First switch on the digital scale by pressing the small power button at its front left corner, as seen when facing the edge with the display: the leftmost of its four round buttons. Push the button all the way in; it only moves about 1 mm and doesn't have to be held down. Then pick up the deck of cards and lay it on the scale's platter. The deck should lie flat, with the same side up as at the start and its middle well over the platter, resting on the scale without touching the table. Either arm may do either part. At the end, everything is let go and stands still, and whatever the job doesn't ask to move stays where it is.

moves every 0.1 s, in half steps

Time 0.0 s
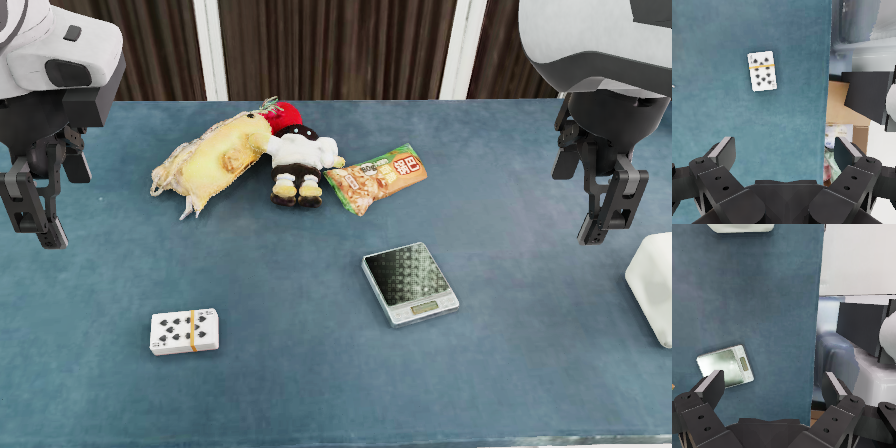C546 R558610361501600501503500400085e559525243 L433613359502600499503499400085e435525241

R482522509500498500460
R465542515500494500460
R440574527500490500460
R429586533500488500460
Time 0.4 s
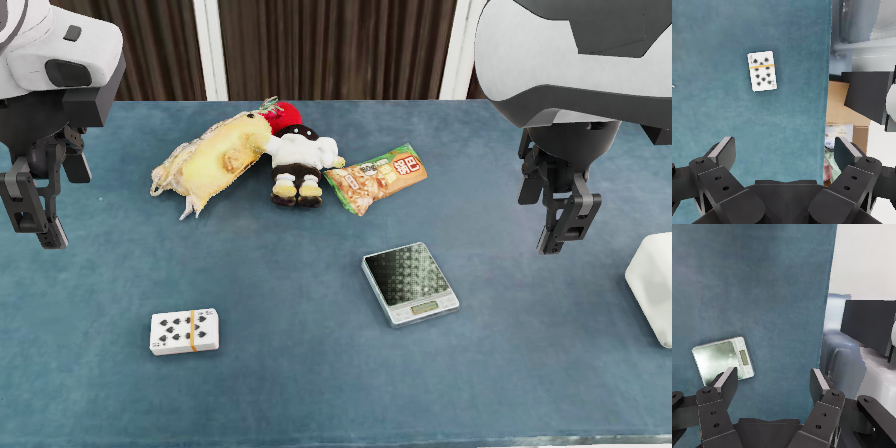C546 R550620364502600500509500400059e559523250 L433613359502600499503499400085e435525241

R422594538501486502460
R422596538499484503460
R428598536501482502460
R430600535500482500463
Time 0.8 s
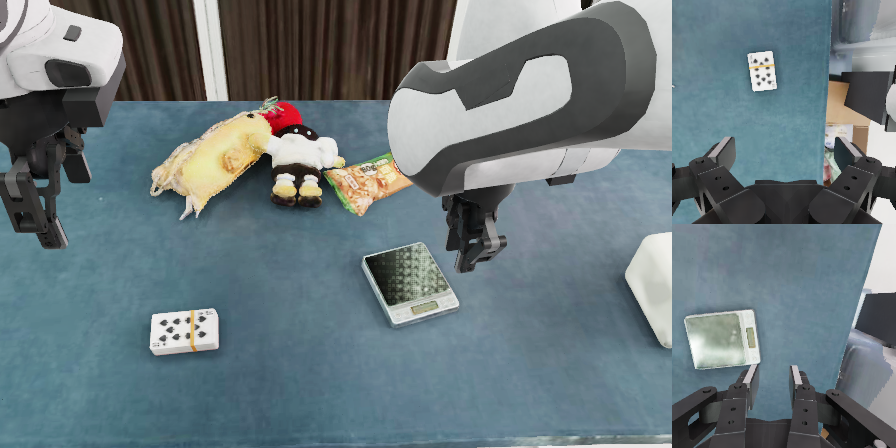C546 R536638370501600500520500402028e558518268 L433613359502600499503499400085e435525241

R437602532500484500472
R443604530498486501481
R460592525501490502490
R472580517500492500500
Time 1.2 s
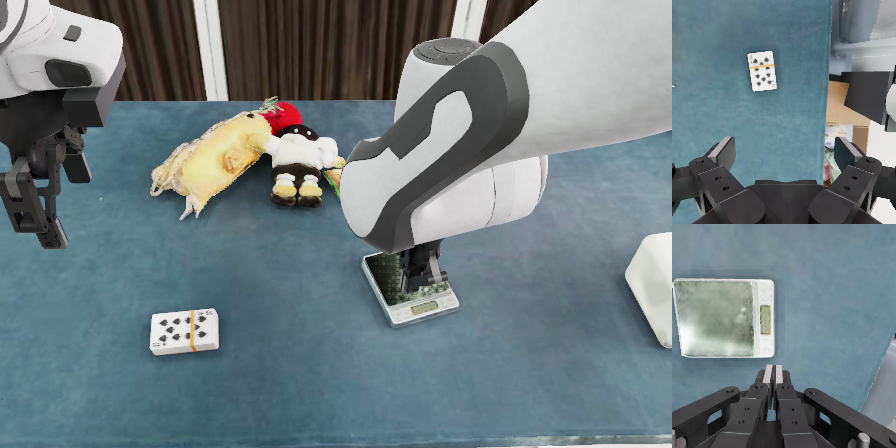C546 R523661376500600500531500405001e552520294 L433613359502600499503499400085e435525241

R485554510
R486540507500498500500
R494516507
R499506503
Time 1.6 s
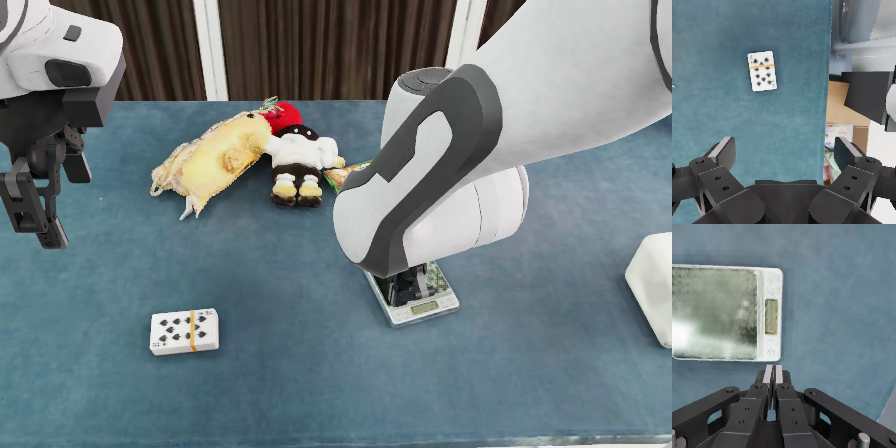C546 R521668377500600499532500405001e551523303 L433613359502600499503499400085e435525241

hold
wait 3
R503514503
R507528506
R505538509
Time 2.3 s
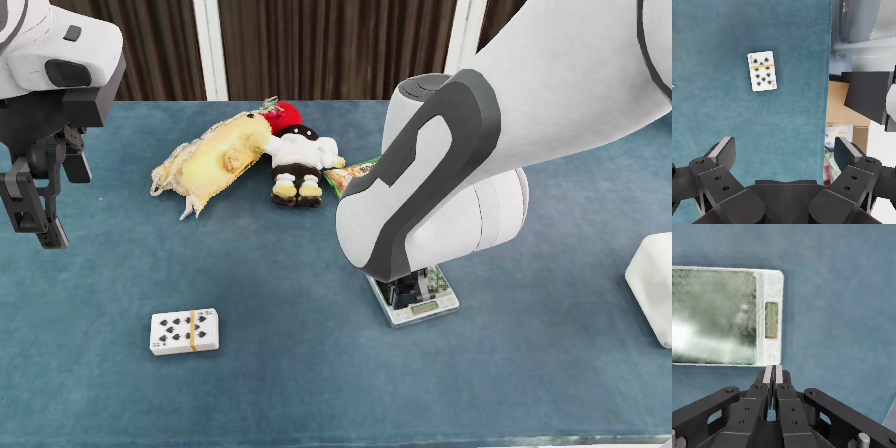C546 R522671377500600499533499405001e550524305 L433613359502600499503499400085e435525241

R503538507
R500528504
R499522503
R499516503
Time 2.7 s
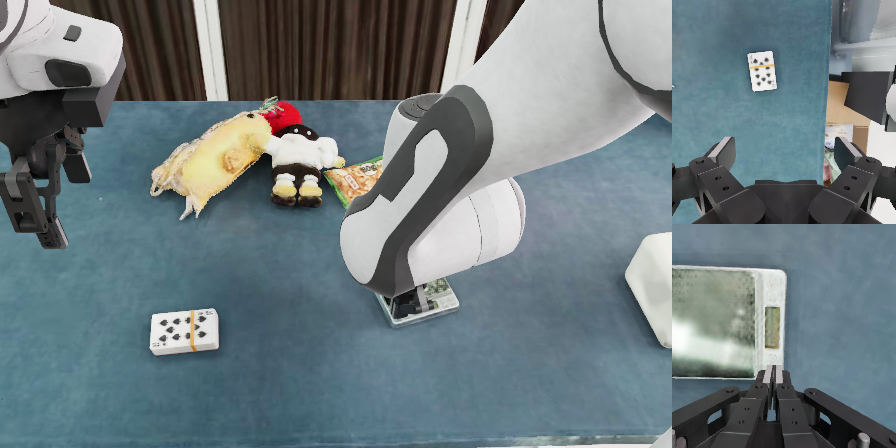C546 R522677378500600499533499405001e550526311 L433613359502600499503499400085e435525241

R498512501
R498510501
R498508501
R499506503
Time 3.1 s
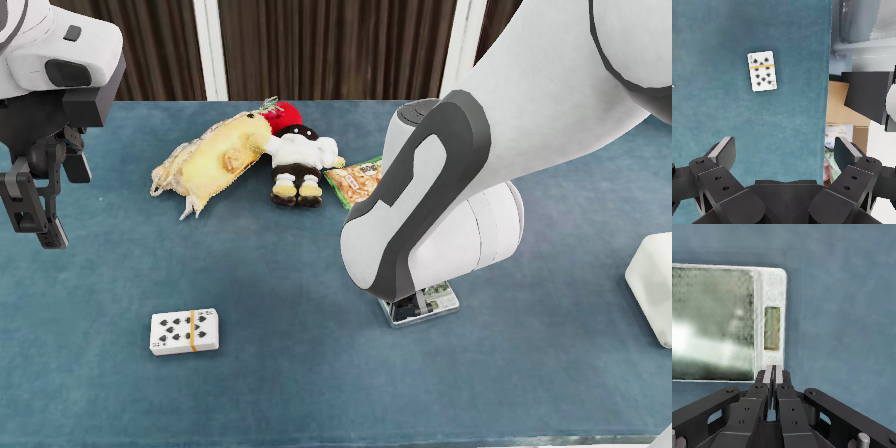C546 R522678378500600499533499405001e549527312 L433613359502600499503499400085e435525241

R499504503
R499504503
R498504501
R498504501
R498504501
R498504501
R498504501
R498504501
R498504501
R498504501
R498504501
R498504501
R498474501 L508524505
R498442501 L515548511
R504394499 L527584522500496500500
R507372495 L534600528
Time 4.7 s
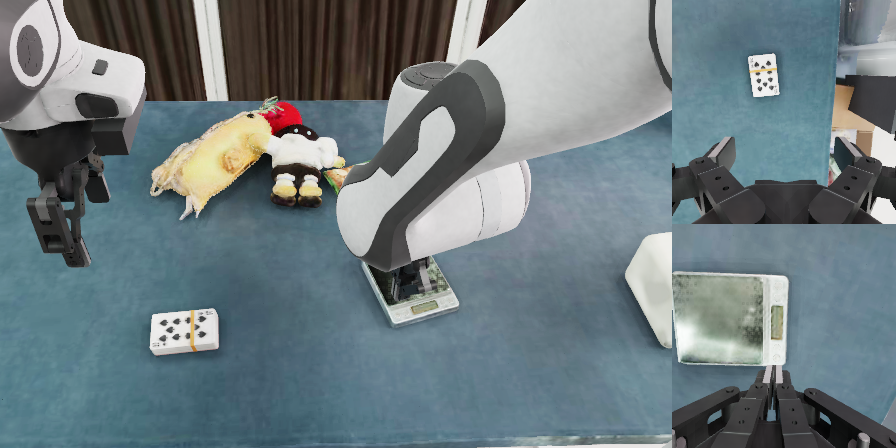C546 R522664379500600500532500405001e551522300 L436624361501600499504499400085e435523249

R533374496 L537608531501494502500
R555386499 L539610530501492502500
R596418505 L535610530502492499500
R615442506 L534612528502492499500
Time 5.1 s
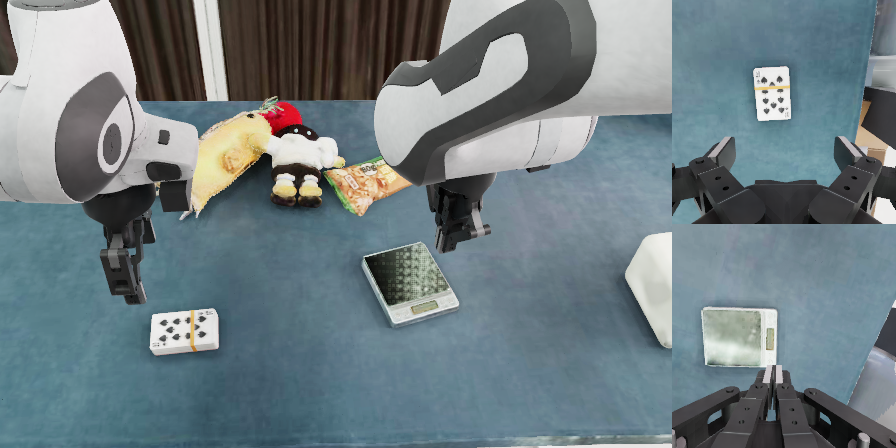C546 R537643380500600500532500405001e556518281 L443647367501600499509499400085e436519270

R628472506 L525610522502494499500
R631482507 L527606520501494502500
R629486507 L517588517
R629486507 L512574515501496502500
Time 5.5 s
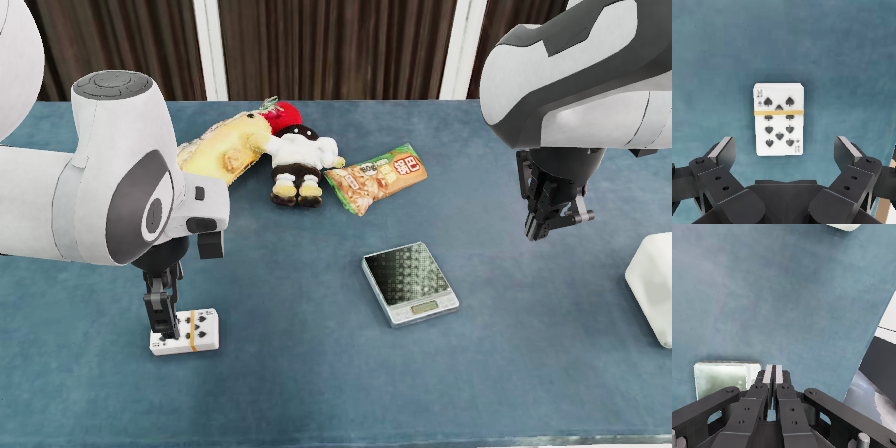C546 R564639381500600500532500405001e560518278 L448668370500600499513499401085e437520293

R627484508 L504552511
R625486509 L502540506
R606490509 L501518504
R589490509 L501504504
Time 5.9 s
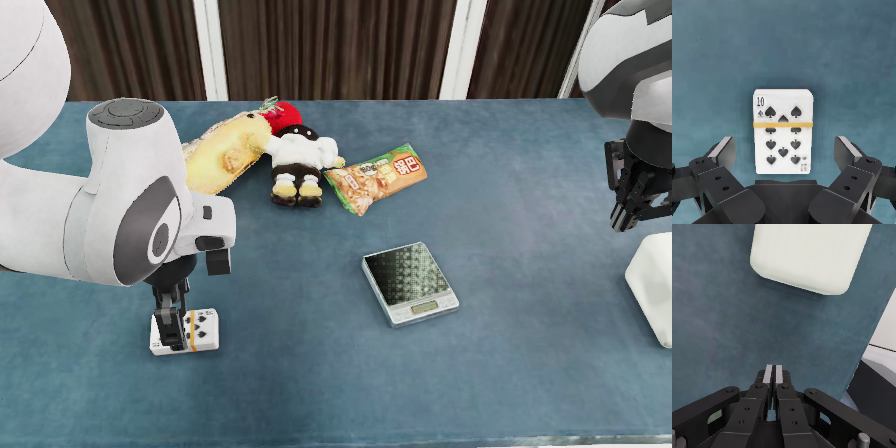C546 R587637383500600500532500405001e563518280 L449675371500600500514500401085e437522302

R560492505
R544494503
R517498500
hold
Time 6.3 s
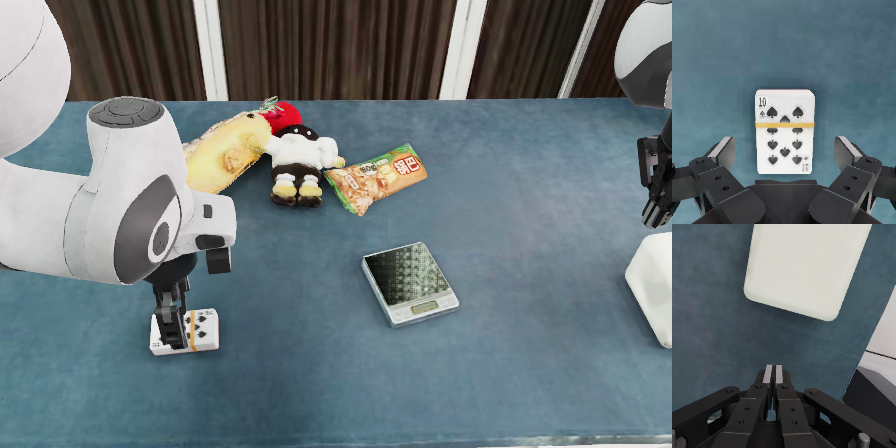C546 R597636384500600500532500405001e564518283 L449674371500600500514500401085e437522302

R496498501
hold
hold
hold
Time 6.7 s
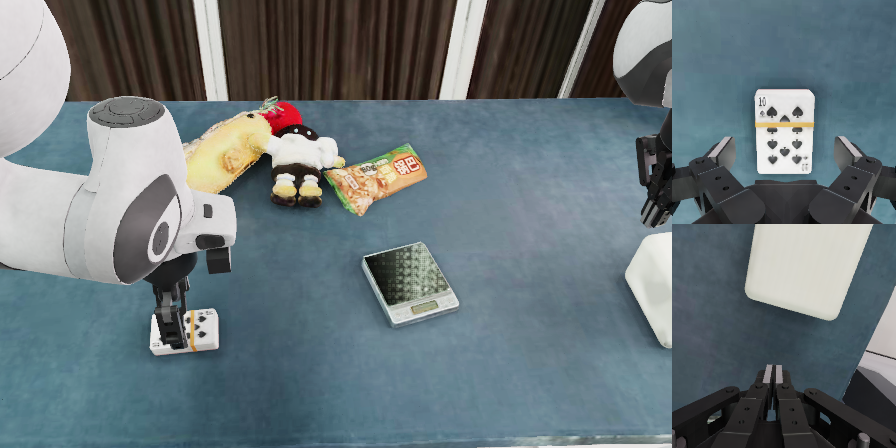C546 R597635384500600500533500405001e564518283 L449674371500600500514500401085e437522303

hold
L500514500
L500530500
L501540502
L502538506
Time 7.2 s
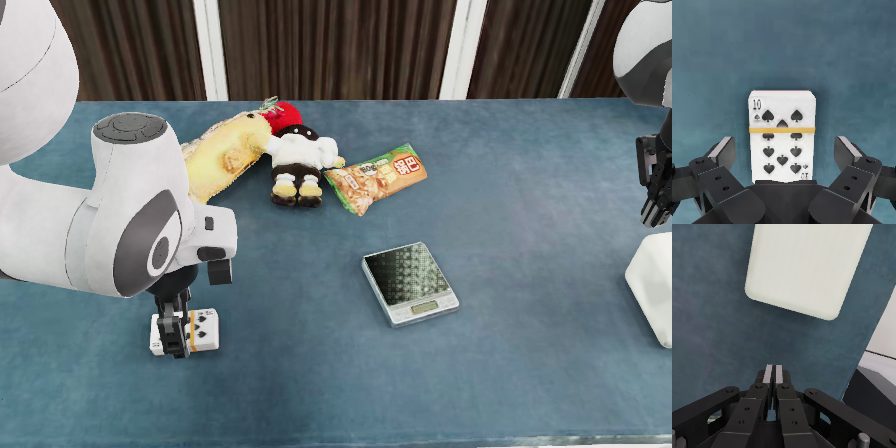C546 R597635384500600500533500405001e564518283 L448680371500600499514499401085e437524307

L502522506
L503516503
L501510502
L501506502
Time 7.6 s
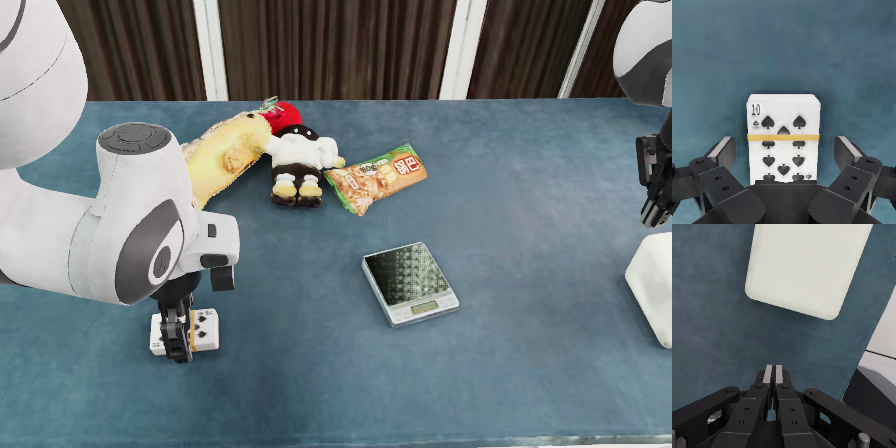C546 R597635384500600500533500405001e564518283 L449682371500600500514500401085e437526311

hold
hold
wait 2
L501502502500500500460
L501502502500500500460
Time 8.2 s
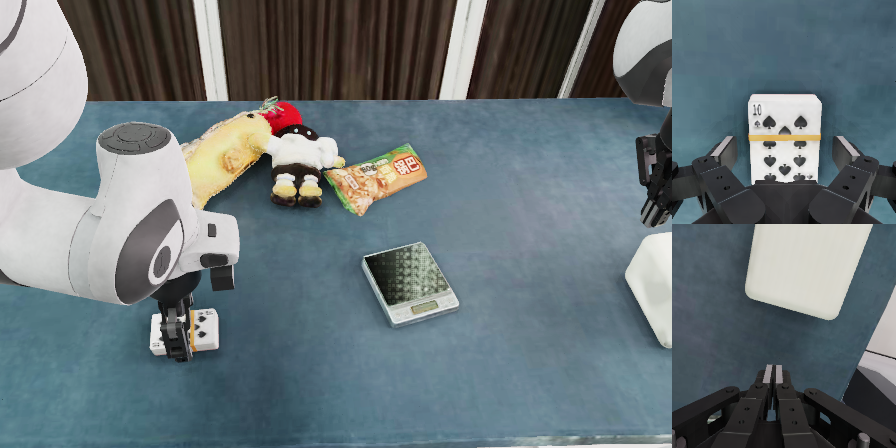C546 R597635384500600500532500405001e564518283 L449682371500600500514500401077e437526311

L501502502500500500460
L500500500500500500460
L500500500500500500460
L500500500500500500460
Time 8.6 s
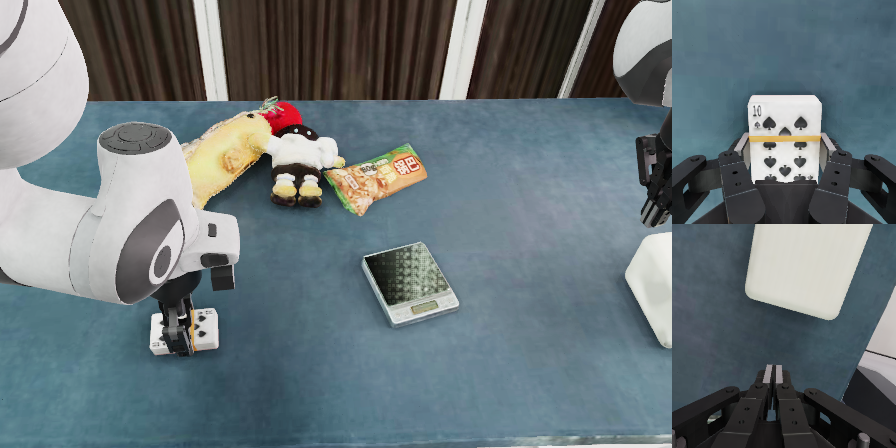C546 R597635384500600500533500405001e564518283 L449682372500600500514500401054e437526310

L502472499500500500460
L503446501500500500460
L536422510
L568422517500496500490
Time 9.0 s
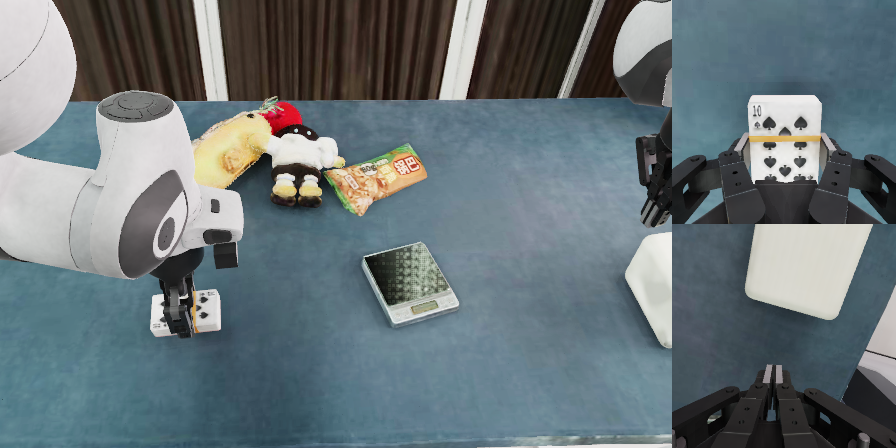C546 R597635384500600500533500405001e564518283 L453672374500600501514501401054e438522302

L607454528499492498490
L616476536497492499490
L615496540498492501490
L614500543498490501490
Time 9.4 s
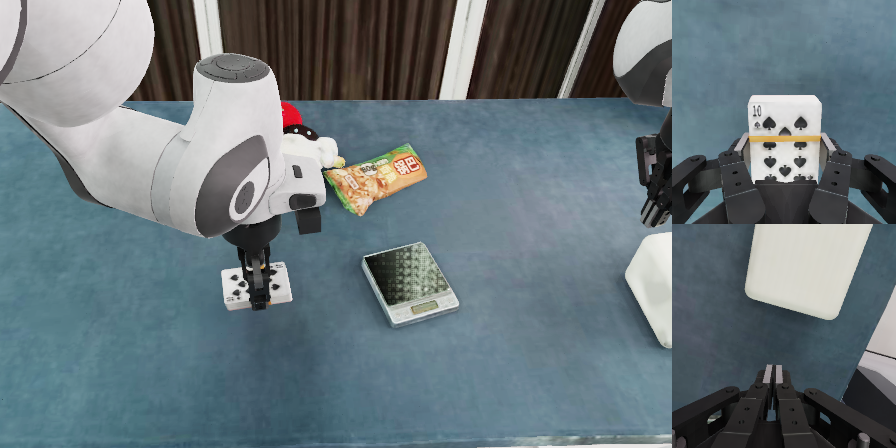C546 R597635384500600500533500405001e564518283 L477667381500600500520500402054e443524304

L615500540498490501490
L615498540498490501490
L616498542501490502490
L618498541501492502490
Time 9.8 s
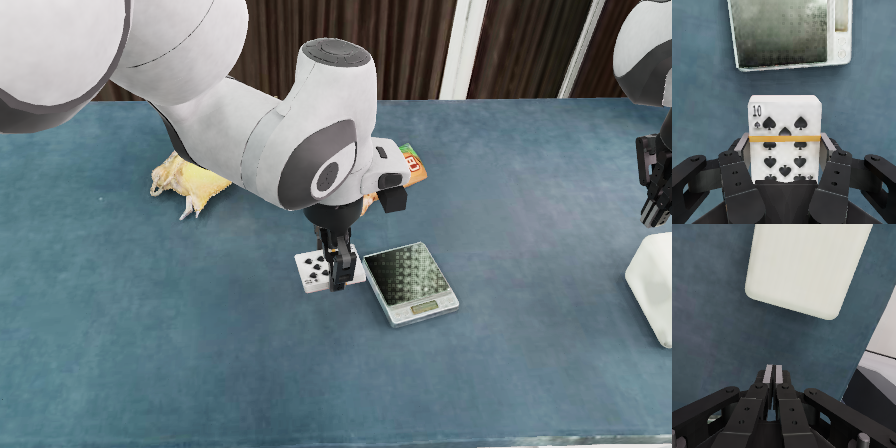C546 R597635384500600500533500405001e564518283 L501667389500600501527500404054e450530314

L612502537498492501490
L606502539498492501490
L588506535
L575510530501496502490
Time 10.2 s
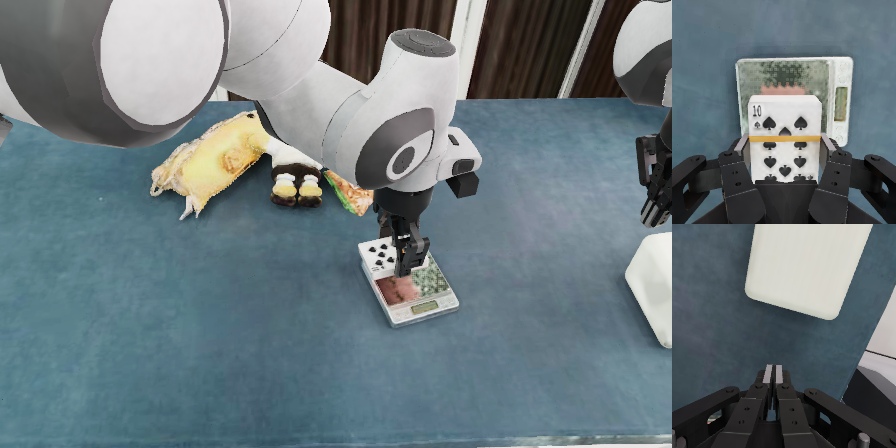C546 R597635384500600500533500405001e564518283 L522669396500600500531500405054e459537323

L544518515
L523522511
L503512503
L501500504
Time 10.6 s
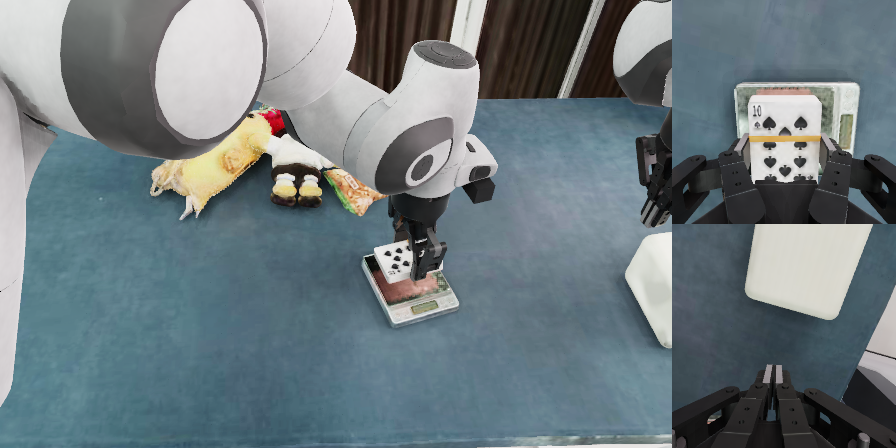C546 R597635384500600500533500405001e564518283 L526673398500600500532500405054e462542326

L503492501
L502494499
L501494497
L499496498
L499496498
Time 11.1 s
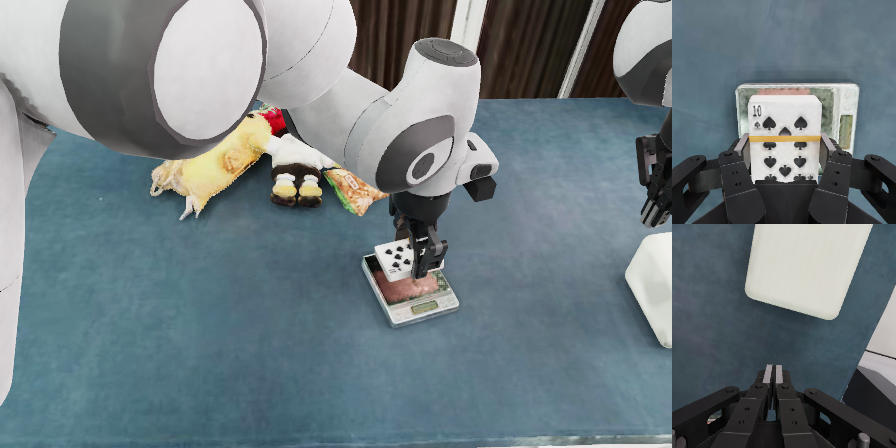C546 R597635384500600500533500405001e564518283 L527672398500600500532501405054e462542326

hold
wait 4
L499512498
L499524498
L500530500
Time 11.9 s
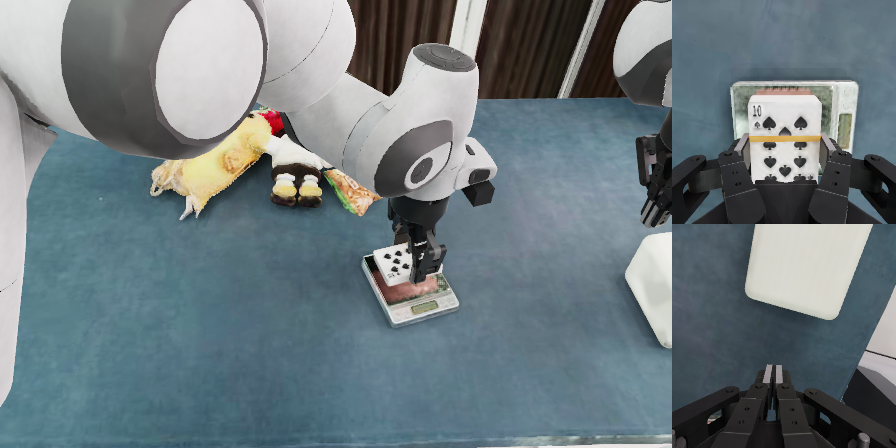C546 R597635384500600500533500405001e564518283 L526673397499600500532500405054e462542326

L501528502
L499516503
L501512502
L501508504
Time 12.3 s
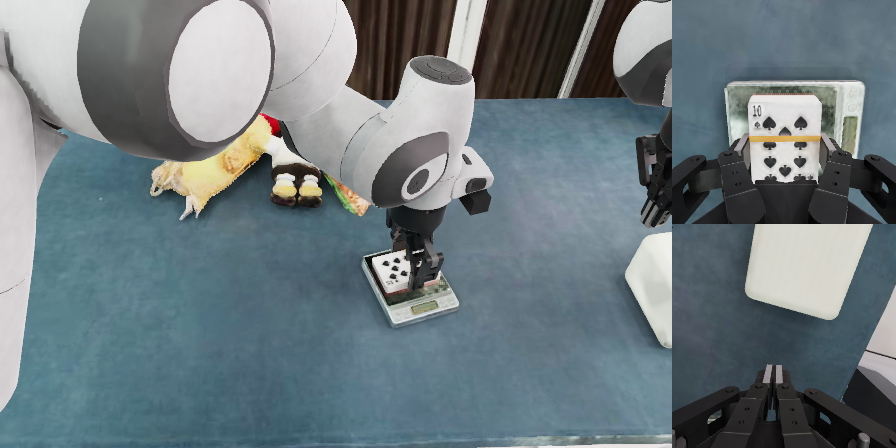C546 R597635384500600500533500405001e564518283 L526677397500600500532500405054e463543327

L501506504
L501502504
L501502504
L501502504
L501502504
hold
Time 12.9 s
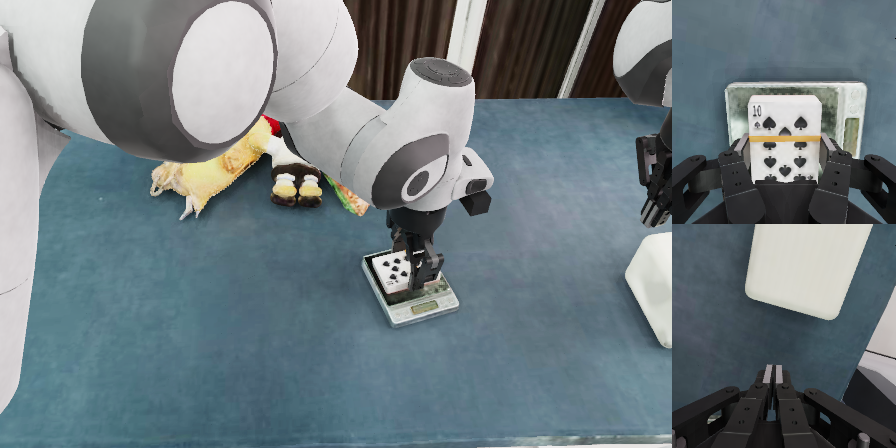C546 R597635384500600500533500405001e564518283 L526678397500600500532500405054e463544328

hold
L501500502500502500531
L500500500500502500531
L500500500500500500531
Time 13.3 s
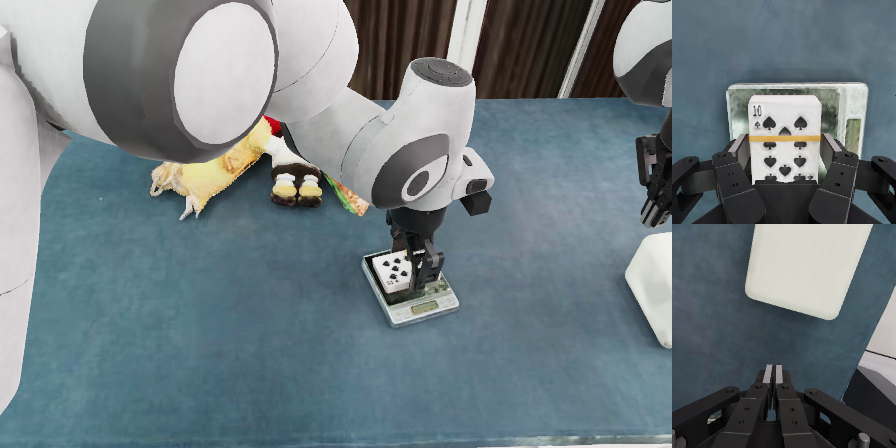C546 R597635384500600500533500405001e564518283 L526678397500600500532501405066e463544328

L499500498498500501524
L500480500498500501515
L500458500499500498506
L499430498
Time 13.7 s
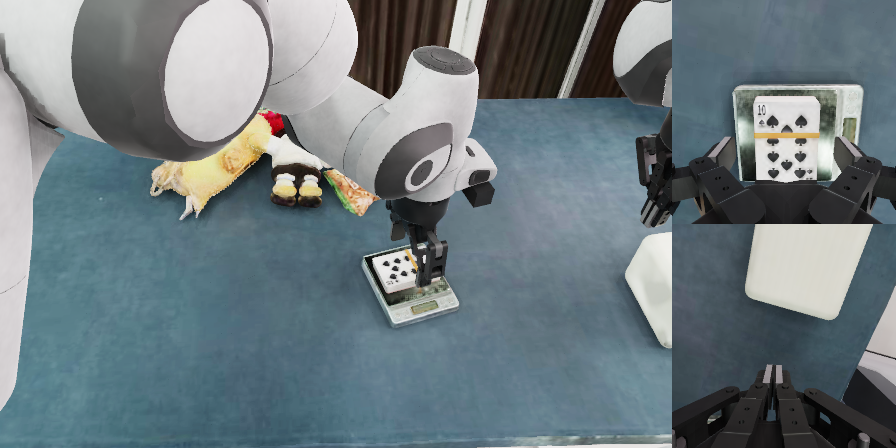C546 R597635384500600500533500405001e564518283 L527675398500600500532500405085e463543327

L496418495
L498428494
L500440496
L499460496
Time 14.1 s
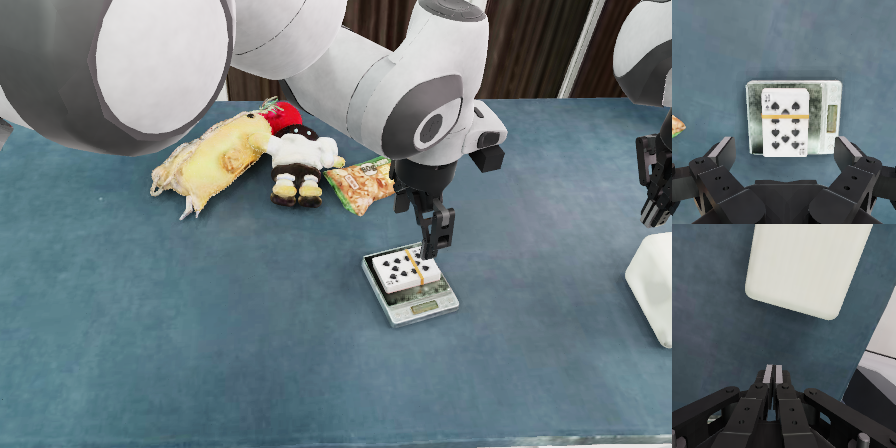C546 R597635384500600500533500405001e564518283 L527658398500600501532501405085e459536320

L497468497
L499482496
L500494496
hold
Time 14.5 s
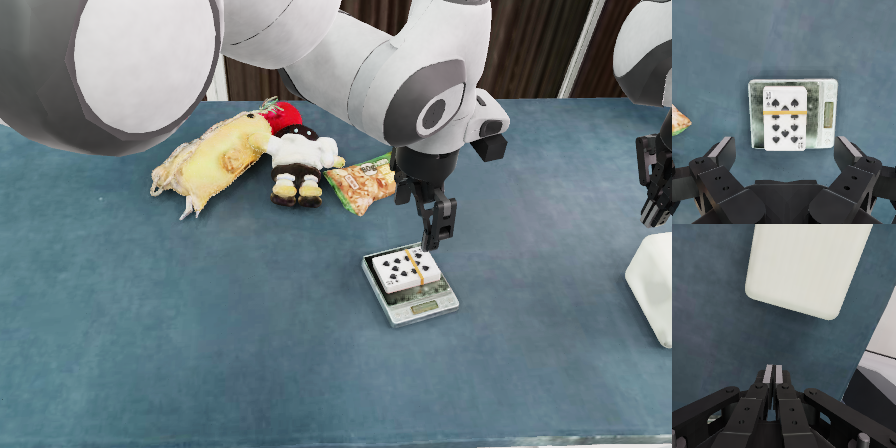C546 R597635384500600500533500405001e564518283 L526655397500600500532500405085e458534319

hold
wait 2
R500500500500500500540
R500500500500500500540
R500500500500500500540
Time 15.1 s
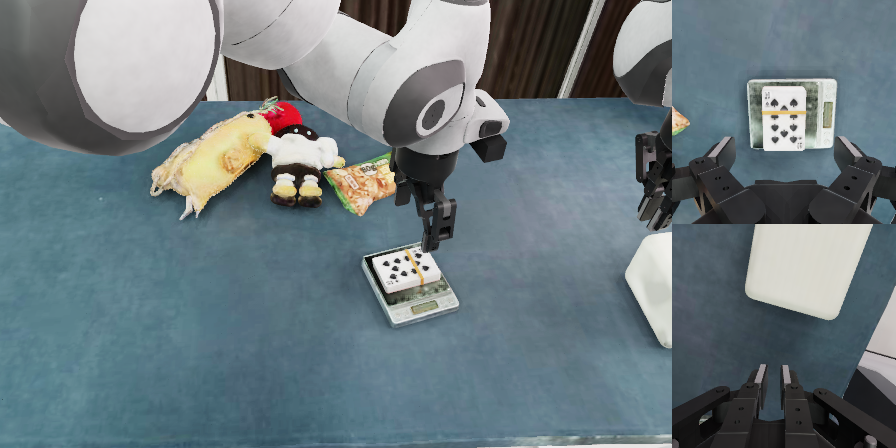C546 R597635384500600500533500405013e564518283 L526655397500600500532500405085e458534319

R500500500500500500540
R500500500500500500540
R500500500500500500540
R500500500500500500540
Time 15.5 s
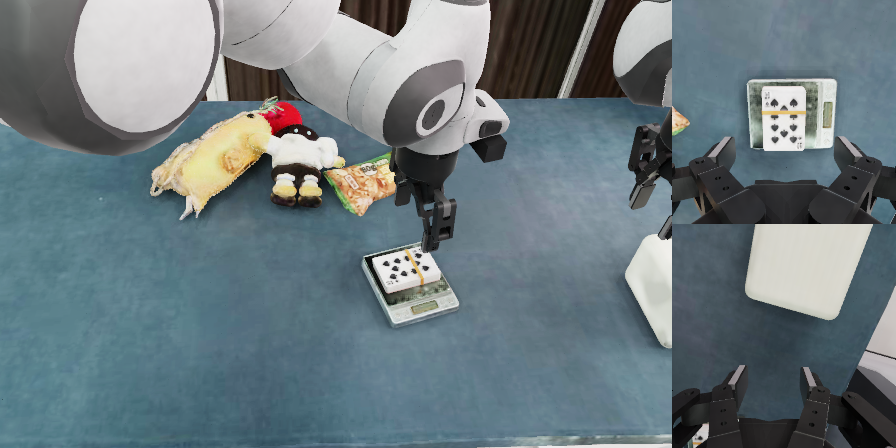C546 R597635384500600500533500405051e564518283 L526656397500600500532500405085e458534319

R500500500500500500538
R500500500500500500530
R500500500500500500522
R500500500500500500513
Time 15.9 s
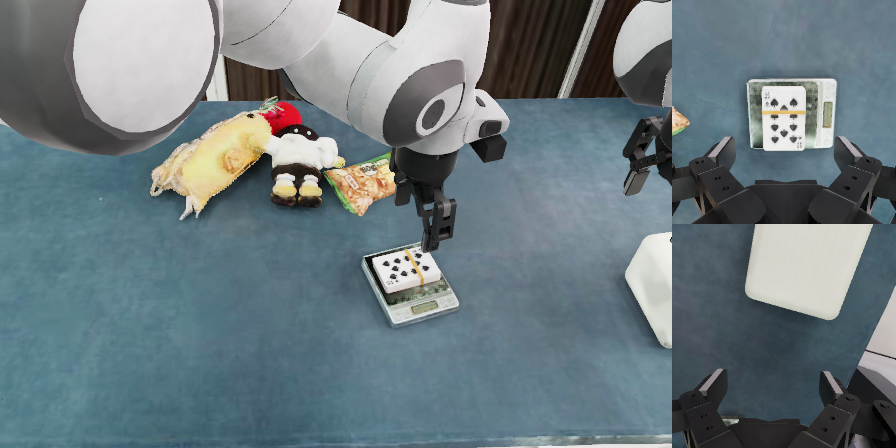C546 R597635384500600500533500405080e564518283 L526655397500600500532500405085e458534319

R500500500500500500505
hold
hold
hold
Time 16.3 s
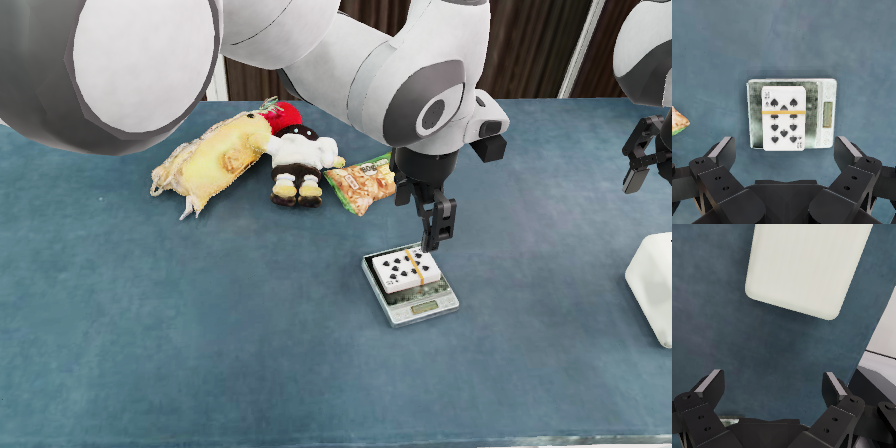C546 R597635384500600500533500405085e564518283 L526655397500600500532500405085e458534319

hold
hold
hold
hold
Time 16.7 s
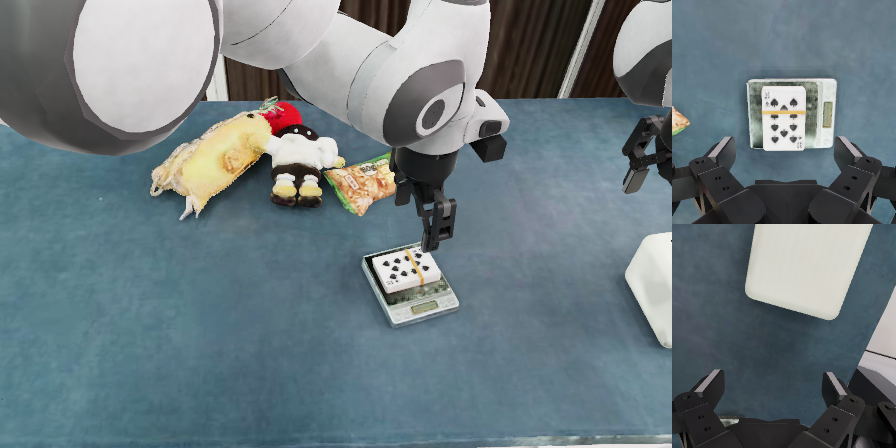C546 R597635384500600500533500405085e564518283 L526655397500600500532500405085e458534319

hold
hold
hold
hold
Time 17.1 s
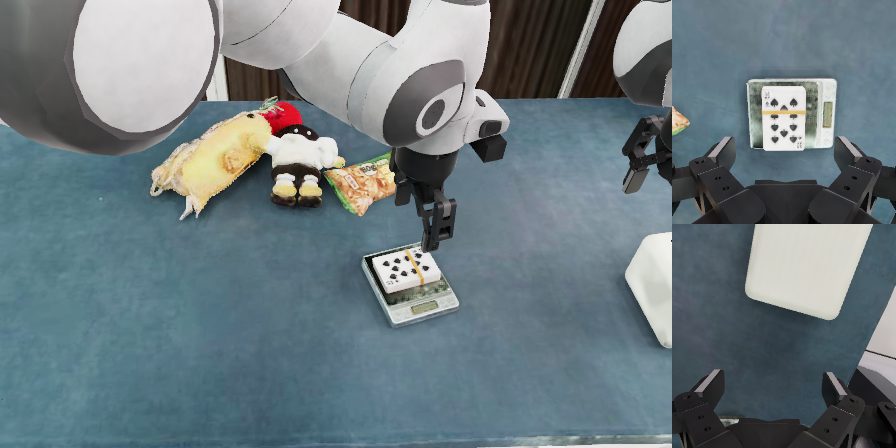C546 R597635384500600500533500405085e564518283 L526655397500600500532500405085e458534319

done
